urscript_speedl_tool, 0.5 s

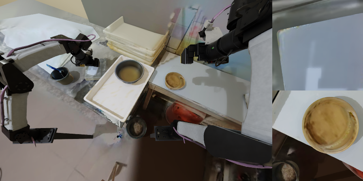R 264 291 302, 1 88 48, 100 -2 1, 94. L -334 528 481, -4 95 31, 100 4 1, 94. Camera 609, 1 89 46, 100 -1 0

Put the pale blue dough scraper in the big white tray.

speedl(in_tool([0.000, 0.000, 0.000, 0.00, 0.00, 0.00]), a=5) # right
rq_move(0) # right
speedl(in_tool([-0.007, 0.002, 0.029, 0.00, 0.00, 0.00]), a=5) # left
rq_move(0) # left
